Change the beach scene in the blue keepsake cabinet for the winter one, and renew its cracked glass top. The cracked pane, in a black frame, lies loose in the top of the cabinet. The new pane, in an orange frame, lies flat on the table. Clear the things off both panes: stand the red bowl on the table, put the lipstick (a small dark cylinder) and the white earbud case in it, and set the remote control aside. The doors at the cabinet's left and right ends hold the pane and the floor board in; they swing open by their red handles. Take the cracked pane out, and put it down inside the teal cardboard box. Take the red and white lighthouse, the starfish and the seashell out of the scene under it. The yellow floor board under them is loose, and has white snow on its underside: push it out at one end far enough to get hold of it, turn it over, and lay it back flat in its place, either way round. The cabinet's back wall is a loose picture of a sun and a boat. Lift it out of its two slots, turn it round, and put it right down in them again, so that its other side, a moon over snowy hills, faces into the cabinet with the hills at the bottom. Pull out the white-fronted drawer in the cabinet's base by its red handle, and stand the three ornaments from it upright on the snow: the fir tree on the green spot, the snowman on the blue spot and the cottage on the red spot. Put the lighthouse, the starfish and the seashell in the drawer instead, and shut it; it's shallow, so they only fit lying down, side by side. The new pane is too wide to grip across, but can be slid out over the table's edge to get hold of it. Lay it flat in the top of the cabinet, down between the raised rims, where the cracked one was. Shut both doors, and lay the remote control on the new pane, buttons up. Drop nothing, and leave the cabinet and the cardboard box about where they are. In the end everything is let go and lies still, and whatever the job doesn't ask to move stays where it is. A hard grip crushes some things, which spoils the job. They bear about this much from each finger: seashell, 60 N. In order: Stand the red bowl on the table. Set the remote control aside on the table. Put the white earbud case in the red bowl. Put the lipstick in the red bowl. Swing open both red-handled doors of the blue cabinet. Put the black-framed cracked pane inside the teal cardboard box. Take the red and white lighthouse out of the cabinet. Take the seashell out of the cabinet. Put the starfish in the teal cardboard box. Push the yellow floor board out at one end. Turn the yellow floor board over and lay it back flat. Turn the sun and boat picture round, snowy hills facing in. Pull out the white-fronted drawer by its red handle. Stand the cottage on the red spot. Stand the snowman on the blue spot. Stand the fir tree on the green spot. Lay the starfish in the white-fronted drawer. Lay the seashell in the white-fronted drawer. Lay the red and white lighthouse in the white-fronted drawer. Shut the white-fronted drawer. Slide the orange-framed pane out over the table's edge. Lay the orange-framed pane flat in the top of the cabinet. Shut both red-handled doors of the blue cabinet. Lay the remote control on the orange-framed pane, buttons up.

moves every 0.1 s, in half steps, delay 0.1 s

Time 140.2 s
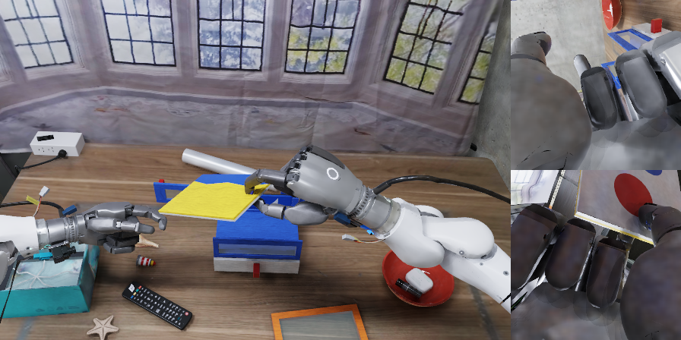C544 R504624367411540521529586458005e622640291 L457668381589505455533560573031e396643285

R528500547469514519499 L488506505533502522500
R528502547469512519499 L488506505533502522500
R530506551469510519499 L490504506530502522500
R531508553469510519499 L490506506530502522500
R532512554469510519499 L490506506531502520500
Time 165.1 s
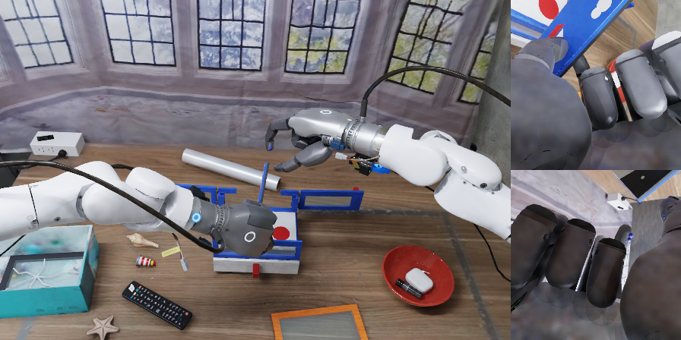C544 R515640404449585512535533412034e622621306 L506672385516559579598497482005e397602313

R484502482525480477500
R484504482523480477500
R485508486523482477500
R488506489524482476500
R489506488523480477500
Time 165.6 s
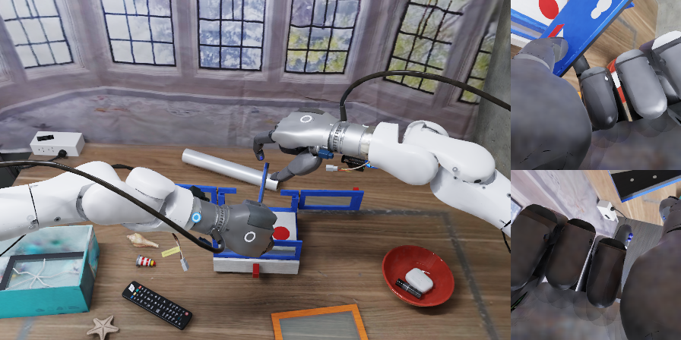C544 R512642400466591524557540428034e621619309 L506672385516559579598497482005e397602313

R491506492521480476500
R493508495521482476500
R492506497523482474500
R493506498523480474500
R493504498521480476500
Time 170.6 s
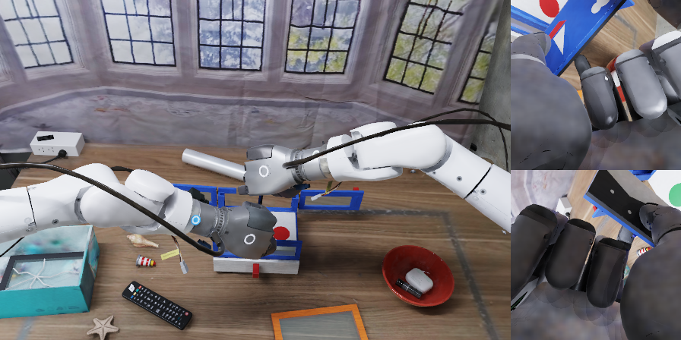C544 R509658400497577564598515486006e612614320 L506672382516559579598497482031e396601311

R506512519491522508498 L460482442486488494500
R508518525487530512498 L446476478482482489500
R507520526485532513498 L442478506477478486500
R510522529485532513498 L439486530477474483500
R510522529487532512498 L438494539477474483500
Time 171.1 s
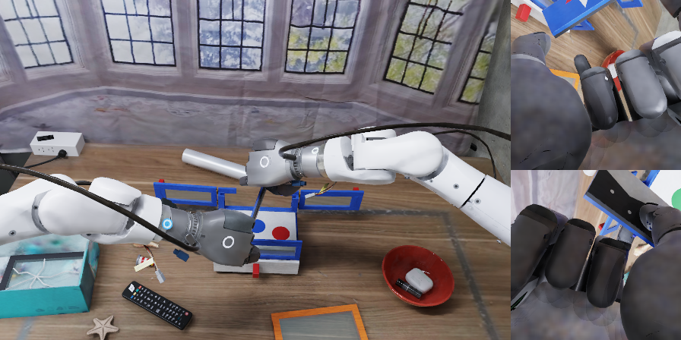C544 R510661406503583556591521463006e611618320 L496669374512570570599486497031e389601300

R510522526487534512498 L441508542476474482500
R507522526485534513498 L444514542476474482500
R506522524485532513498 L444522542476474482500
R506522524485532513498 L445526543476474482500
R508522525485534513498 L445534541476474482500
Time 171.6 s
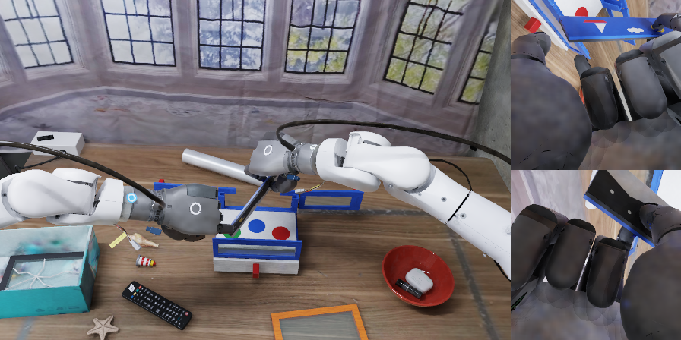C544 R513666413508590543573524436006e609624319 L483670384512582556593471523031e388602297

R507522526485534513498 L450538537477476480500
R507522526485532513498 L451542530477476480500
R507522526485532513498 L452542527476474482500
R510522526485532513498 L452544521476474482500
R508522525485532513498 L452544518477476480500
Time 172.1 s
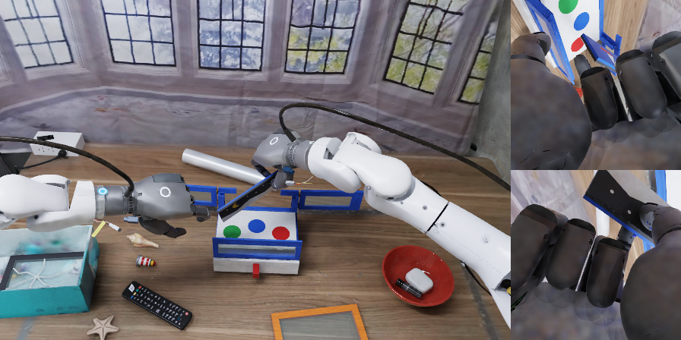C544 R515671420508596527545521413006e603630321 L470678393518590540576461552031e388607298

R510524526485534513498 L451548511477476480500
R507524526485534513498 L451548506477476480500
R507524526485532513498 L453548496477476480500
R507522523487528512498 L457544490478478482500
R507516517490520506498 L467534489487486488500
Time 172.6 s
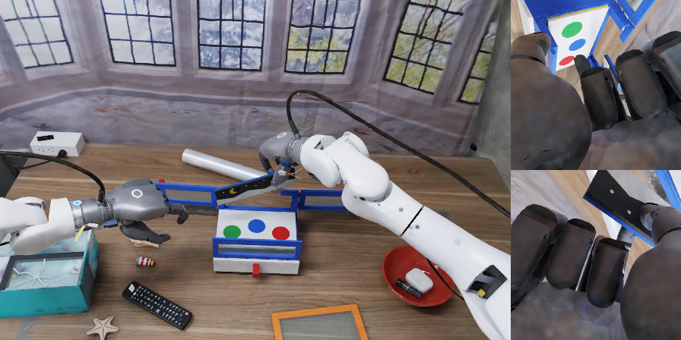C544 R516676426503599515519514403006e596634323 L461686395528592529558460571031e388611297

R506514513491518505498 L469528490489488491500
R505514514493518507498 L475522490489488491500
R505512514493516507498 L477522489491490492500
R505510512494514505498 L481518490492492494500
R504506507496510504498 L486512494496494496500
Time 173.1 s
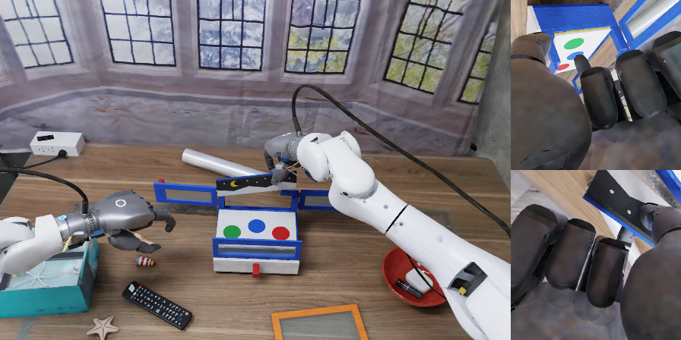C544 R518680430499600507502507400006e590636325 L455691393534591523546462580031e388613295

R504506507496508504498 L490508495
R505510509494512505498 L495504497e500490503
R506510510494514505498 L497502497e501490504
R504510510494514505498
R502508506496508504498
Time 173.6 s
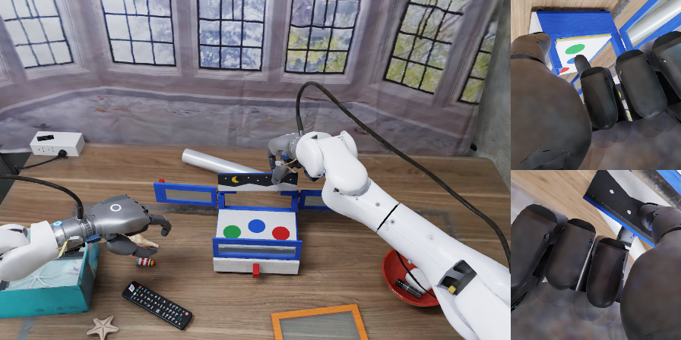C544 R518681432496600504493503400006e587636325 L454692392534591523545462581031e388613295

hold
hold
hold
hold
hold
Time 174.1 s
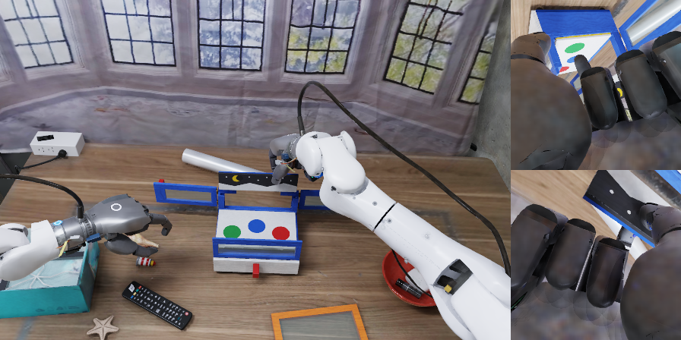C544 R519682432494600502491502400006e586637326 L454692392534591523545462581031e388612295

R504506502504500489498
R505512503507500481498
R499512499504500486498
R496510496
R500506503
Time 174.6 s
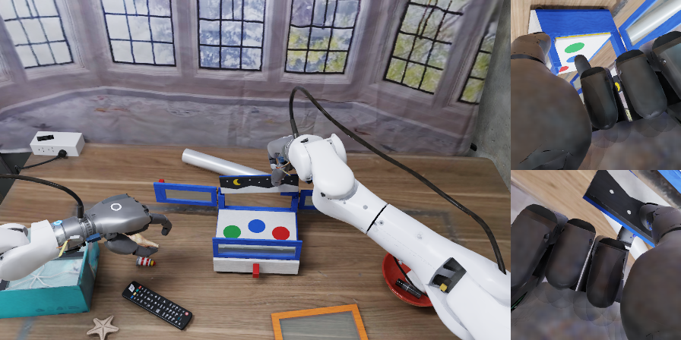C544 R519684433503600505491505401006e584636327 L454692392534591523545462581031e388612295

R500502506501502499498
R500500506501504499498
R500500506
R501504504
R501508501
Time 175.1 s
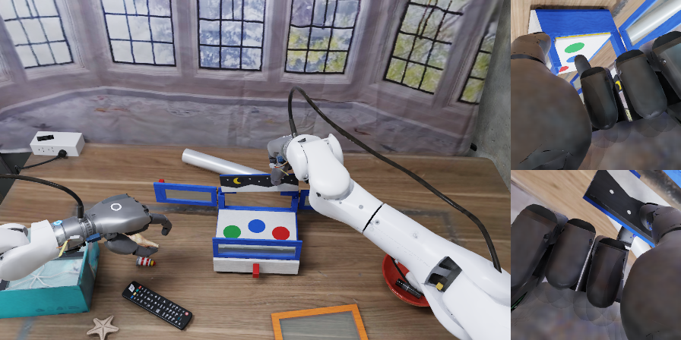C544 R519684434504600506489506401006e583636327 L454692392534591523545462581031e388612295

R499514499
R497518497
R498524494
R498524494
R495518497
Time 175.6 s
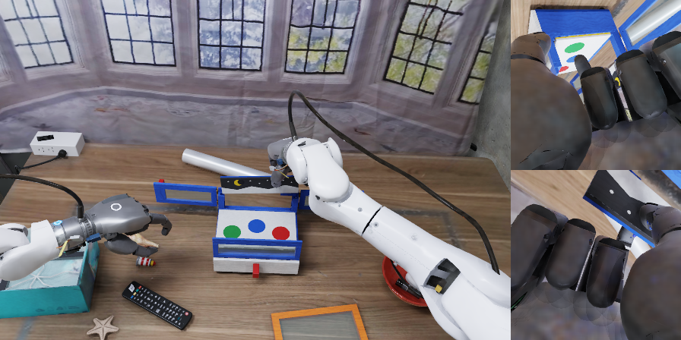C544 R519687434504600506489507401006e583637327 L454692392534591523545462581031e388612295

R493510501500498500498
R491504505500494500498
R493504507500494500498
R496502504
R497502500500498503498
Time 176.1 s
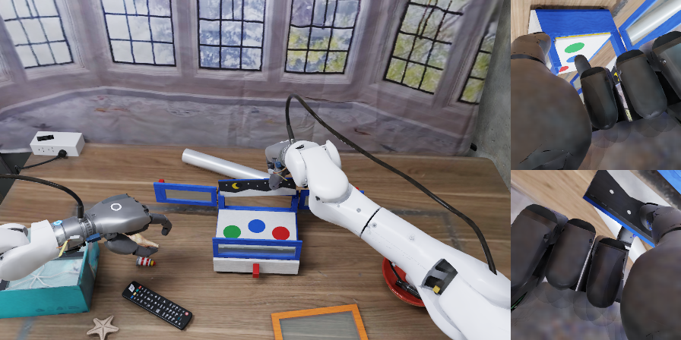C544 R518689435504600506491506401006e582637327 L454692392534591523545462581031e388612295

R499508499500498506498
R500512497501500510498
R500510497501500507498
R500510497500500506498
R503512497499500508498
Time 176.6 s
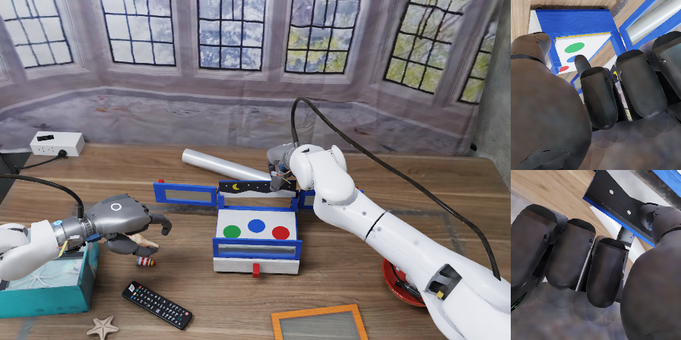C544 R518691435498600506491506401006e584639325 L454692392534591523545462581031e388612295

R503510497499500508498
R503508497
R503506497
R503504497
R503504497
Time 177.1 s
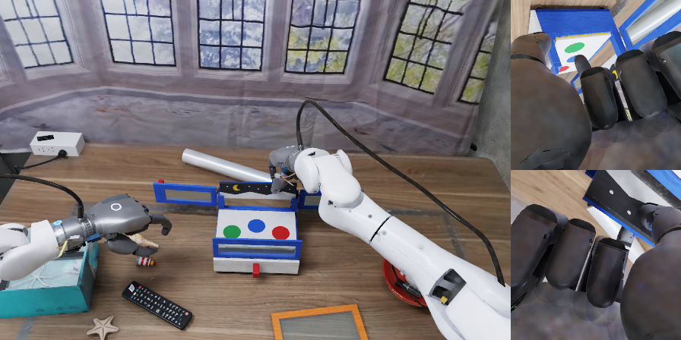C544 R519692435494600506491505401006e585640324 L454692392534591523545462581031e388612295

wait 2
R500512500501500501498
R499520499501500504498
R500530497
R500532497
R500524500
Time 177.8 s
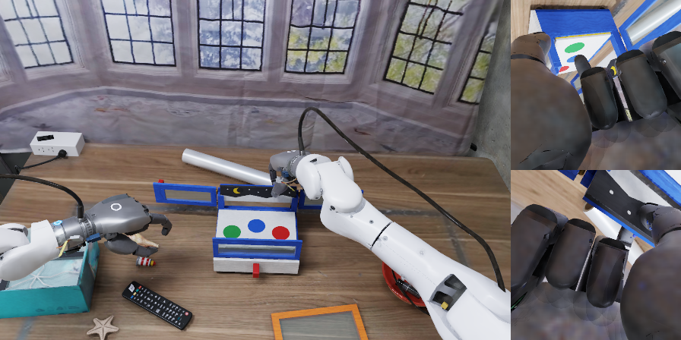C544 R519696435492599507491506401006e585642323 L454692392534591523545462581031e388612295

R499520499
R499518499
R497520497
R499520499
R499518499
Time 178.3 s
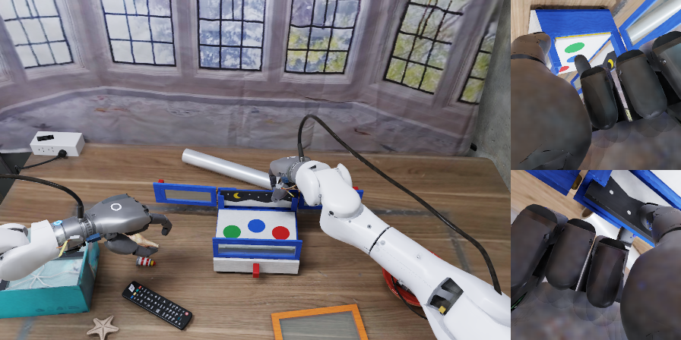C544 R519700435492599507491506401006e584643322 L454692392534591523545462581031e388612295

R499518499
R499514499
R499508499500500500526
R499504499500500500526
R499502499500500500516
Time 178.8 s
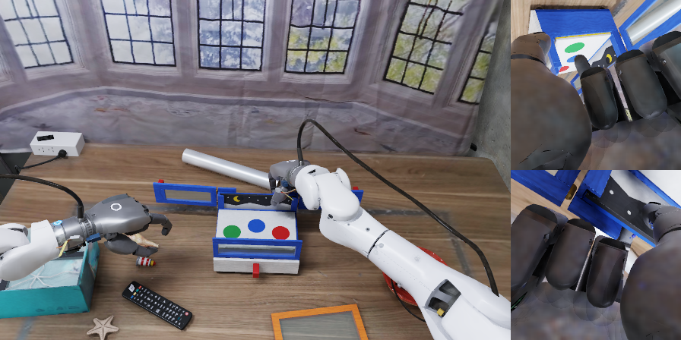C544 R519703435492599507491506401016e584644322 L454692392534591523545462581031e388612295

hold
hold
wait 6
R500480500
R500458500
R498442491504492496500
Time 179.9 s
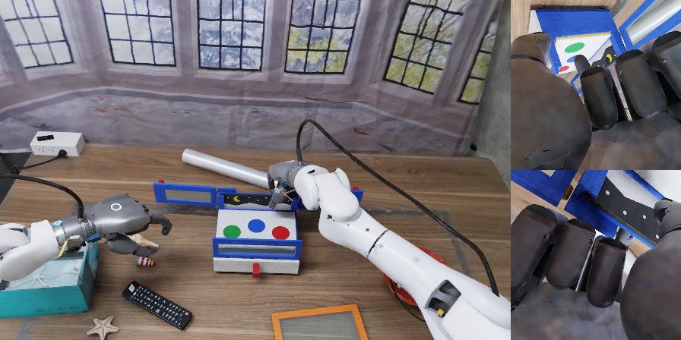C544 R518700434492600506491505401026e586643322 L454692392534591523545462581031e388612295

R497438484509484492500
R493458471512474489500
R490480461512468487500
R493490456514468485500
R490492453514468485500
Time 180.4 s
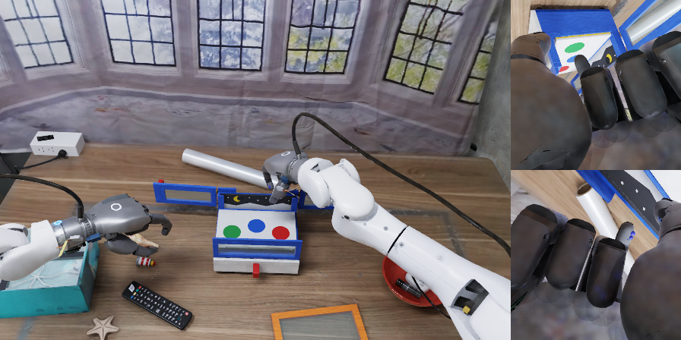C544 R517691428499599514511514402026e594640320 L454692392534591523545462581031e388612295

R492492451512468487500
R492490451512466487500
R493490453511466485500
R493490453511468485500
R494486454512468487500
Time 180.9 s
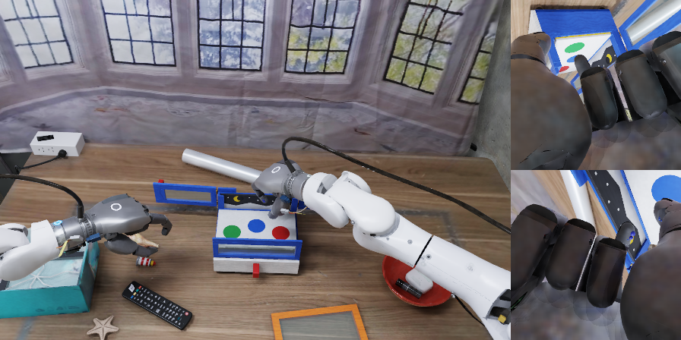C544 R514689415505597525541521411026e604637316 L454692392534591523545462581031e388612295

R497488454512468487500
R497492454512468487500
R496494456512466487500
R496498456512466484500
R498500459512468484500
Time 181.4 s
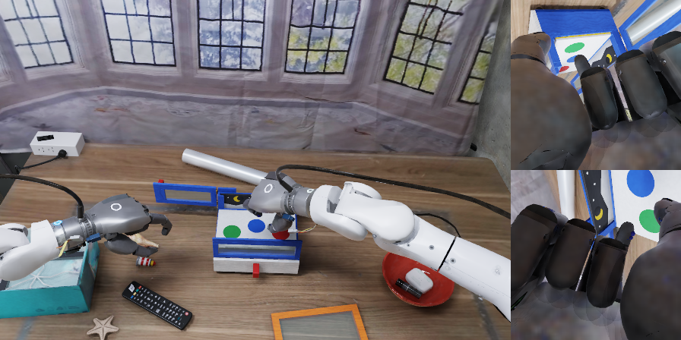C544 R512687404507592537568523430026e611633313 L454692392534591523545462581031e388612295

R495504459512468487505
R498510462514470485505
R498518464512470484500
R495522464512468484500
R496530469514470485500
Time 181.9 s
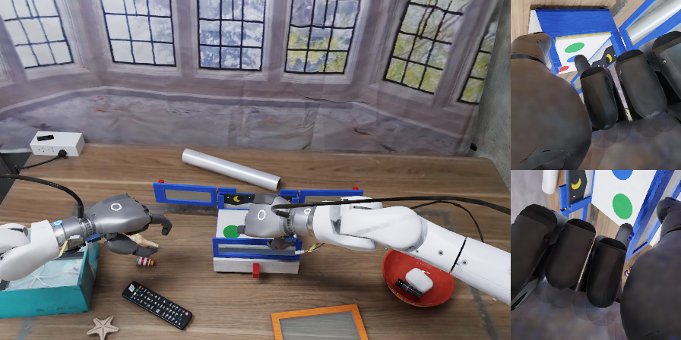C544 R510690394506586550587520455030e614629312 L454692392534591523545462581031e388612295

R498538470514470485500
R497550473514470485500
R496556477516470485500
R497558484513476488500
R495554486509482492500
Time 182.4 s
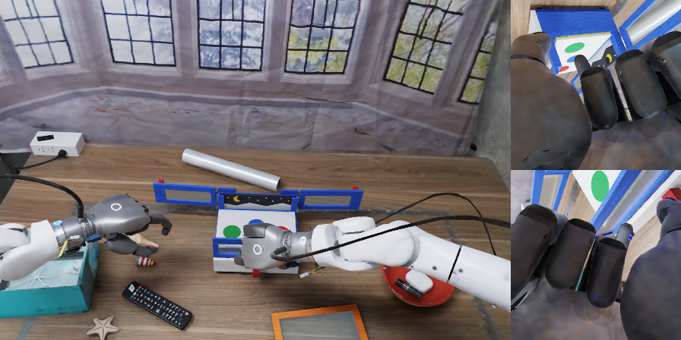C544 R508702387501576565598512485030e614630311 L454692392534591523545462581031e388612295

R498544491507486493500
R499534493506488495500
R500520497503494497500
R501516499503496497500e498514494
R501516501506496498500
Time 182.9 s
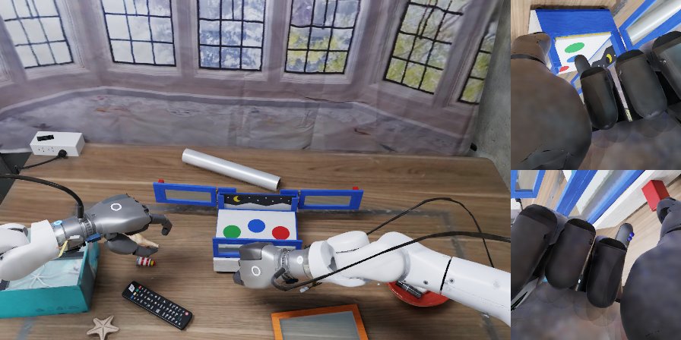C544 R508709386498573569600508495030e613633311 L454692392534591523545462581031e388612295

R500518500504496499500
R500516500501496499500
R500516500501496499500
R501516501503496497500
R501514501
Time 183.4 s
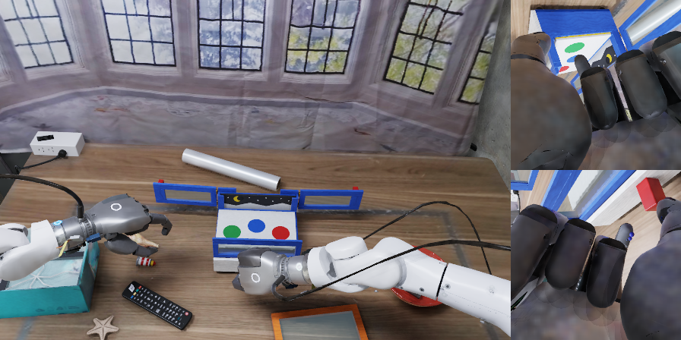C544 R507712386495570571600507499030e612635311 L454692392534591523545462581031e388612295

R500508500
hold
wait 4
R501508510
R502516517
R503518516
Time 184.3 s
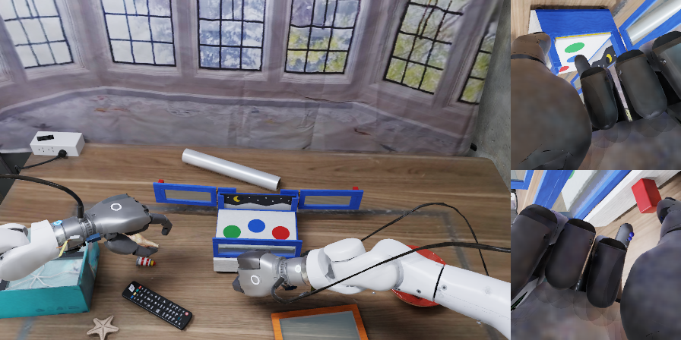C544 R507715387495570571600507500030e611636311 L454692392534591523545462581031e388612295

R504510510
R501508507501500499500
R499508508
R501510510
R502512511
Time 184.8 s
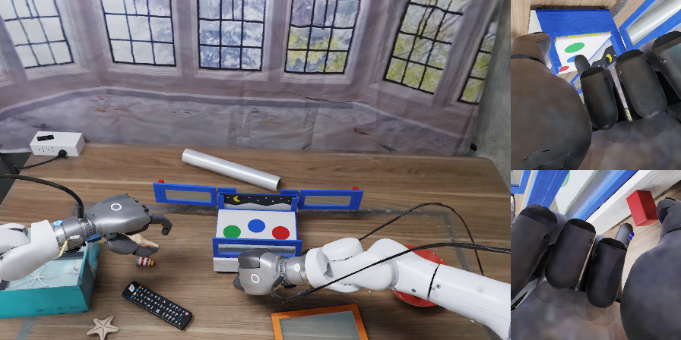C544 R507717389496570572600506500030e609637312 L454692392534591523545462581031e388612295

R502512511
R501506507500500500468
R500502503500500500468
R499498501501500501490
R500500500501500501490
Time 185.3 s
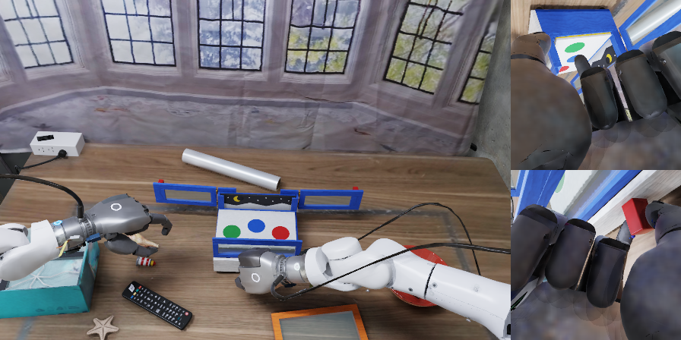C544 R508719391496570572600506500013e608638313 L454692392534591523545462581031e388612295

R500500500500500500490
hold
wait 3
R500500482
R498500464
R499500453
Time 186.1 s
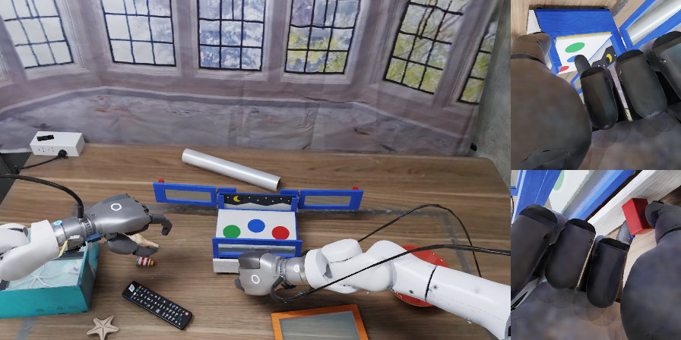C544 R508719389496569572600506500013e609638312 L454692392534591523545462581031e388612295

R499500450
R499500450
R497500452
R497500452
R499500450
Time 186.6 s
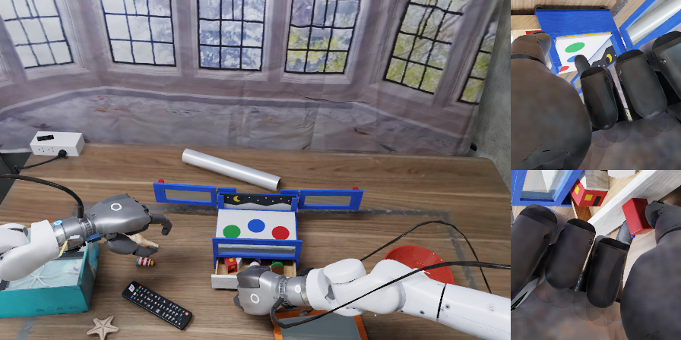C544 R507719378496569572600506500013e613638307 L454692392534591523545462581031e388612295

R499500450
R499500450
R499500469
R499500472
R499500469
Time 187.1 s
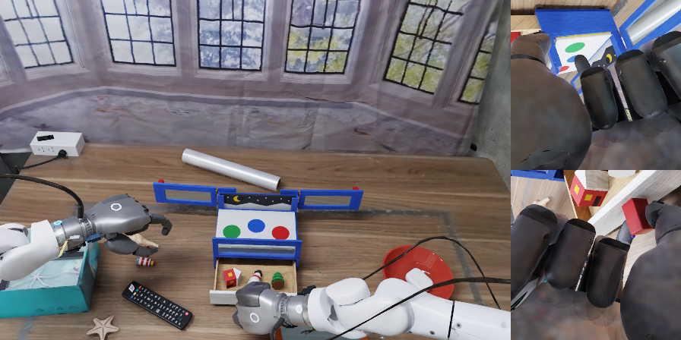C544 R507719369496569572600506500013e616638303 L454692392534591523545462581031e388612295

R498500467
R498500480
R498500483
R500500482
R498500480
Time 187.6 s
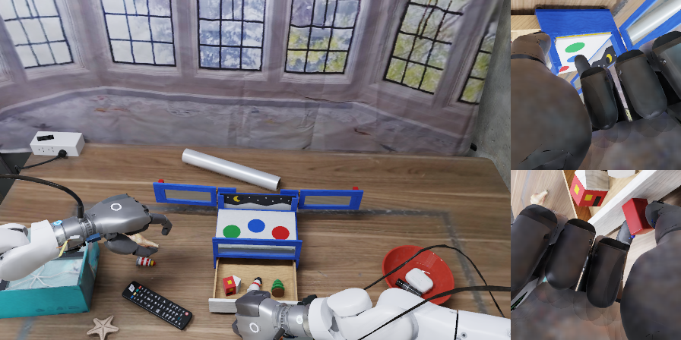C544 R507719364496569572600506500013e618638301 L454692392534591523545462581031e388612295

R498500480
R498500480
R498500483
R498500489499498501523
R499500493499498501523
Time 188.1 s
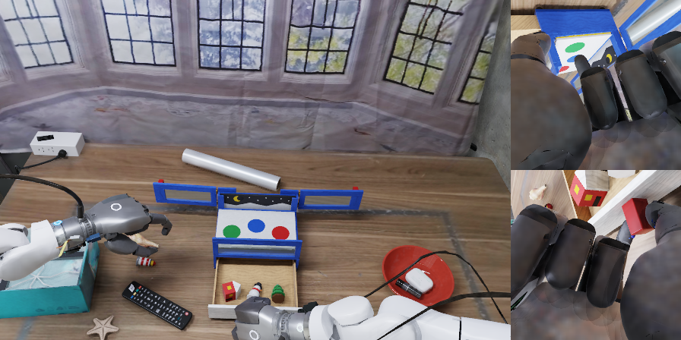C544 R507719360496569572600506500014e619638299 L454692392534591523545462581031e388612295

R500500494499500501516
R501500499
hold
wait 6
Le499526487
Le500552473
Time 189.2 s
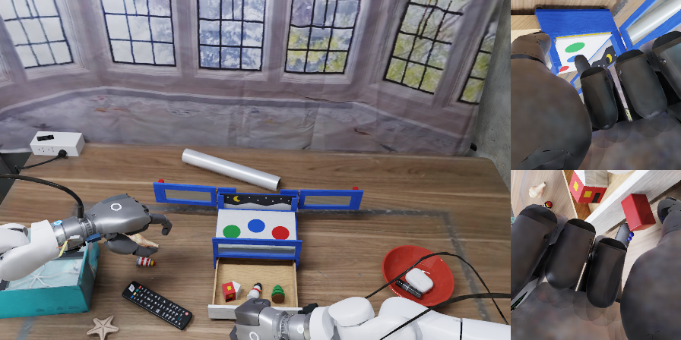C544 R507719359495570571600506500031e619638299 L454692393534591523545462581031e388614294

L499504499e502568466
L495512494e508576464
L494516487e514586461
L492518485e521596457
L487516485e528604456
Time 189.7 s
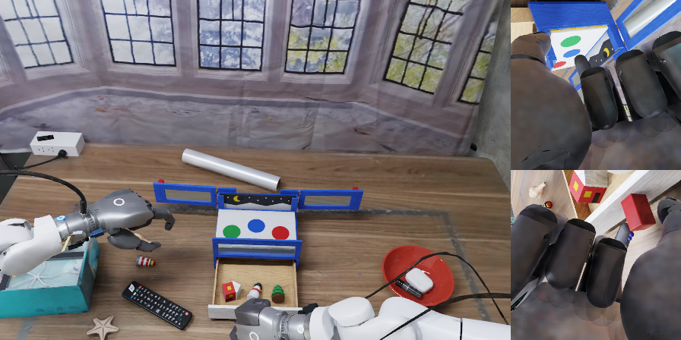C544 R507719359495570571600506500031e619638299 L456690394535590524546461580031e389626290

L481516485496496501500e535610455
L474516486496494501500e531592459
L468518485494494500500e522566464
L467518487494494500500
L474516489496494501500
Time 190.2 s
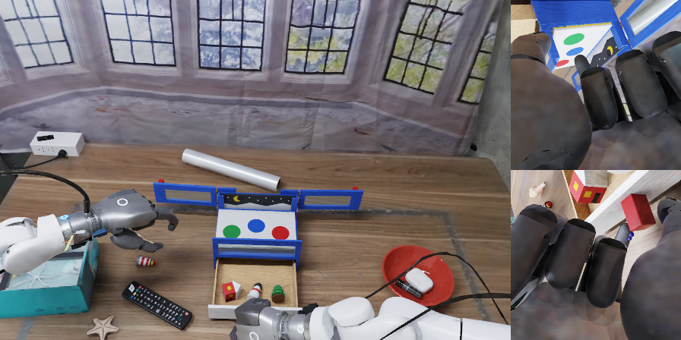C544 R507719359495570571600506500031e619638299 L457690394536590524546461580031e394638287

L481514488
L481516488
L480516486
L478516487
L486512491
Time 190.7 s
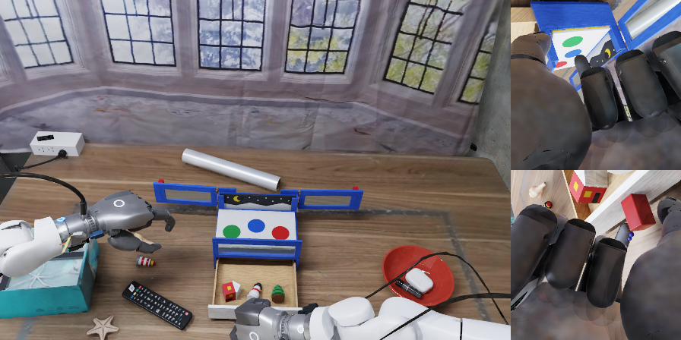C544 R507719359495570571600506500031e619638299 L455691393535591524544462581031e394639286

L492506494
L495504497
hold
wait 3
R501484486
R499468472
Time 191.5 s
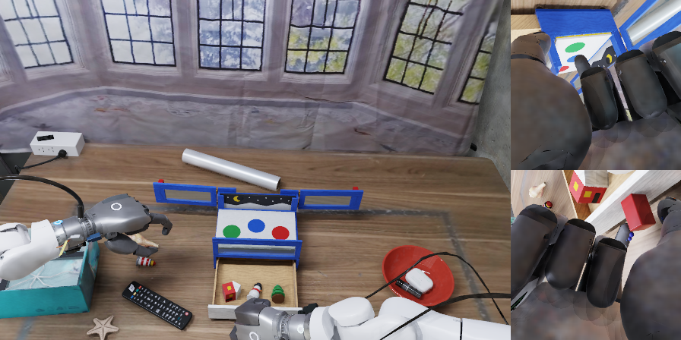C544 R507719359496570571600506500031e619638299 L454692392534591523544463582031e394640285

R496458480490508509500
R495456497481518517500
R497462518481522517500
R496468520479522519500
R497476521479524519500
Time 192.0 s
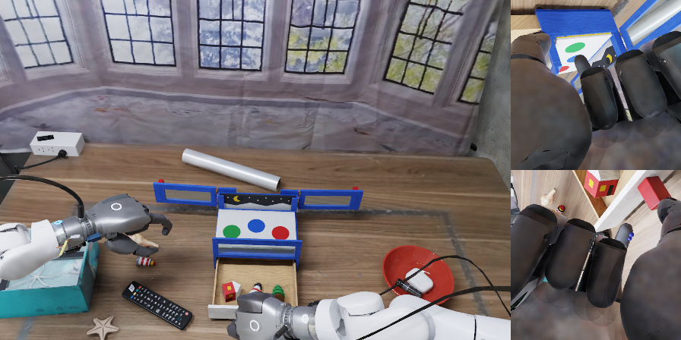C544 R505709356495581559597518484031e622635297 L454692392534591523544463582031e394640285

R500480524478524517500
R496486520478522517500
R496488522478522517500
R493494519478522517500
R492496521478524517500
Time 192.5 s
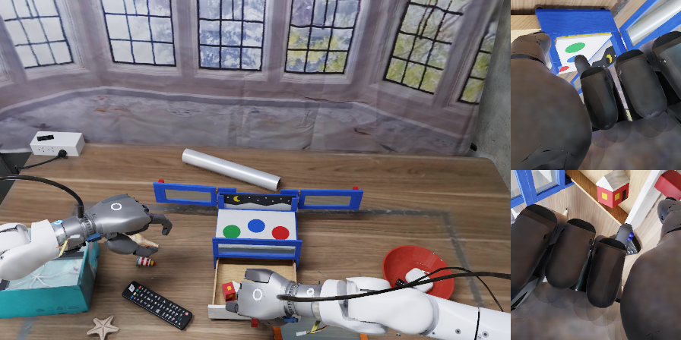C544 R505705361492590542587527459031e622635297 L454692392534591523544463582031e394640285

R490498519476524518505
R492500521476522518505
R490502522478522517500
R490502522478522517500
R488506519476522518500
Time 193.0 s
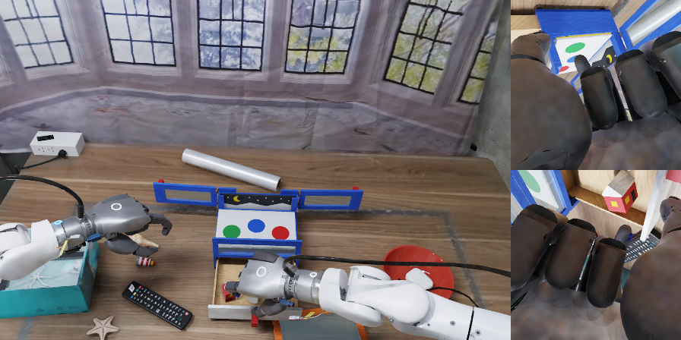C544 R502705365483596523572528436035e620639297 L454692392534591523544463582031e394640285

R490508522476522518500
R487508522476522518500
R489508523475522517500
R489508523475522517500
R490508525476522518500
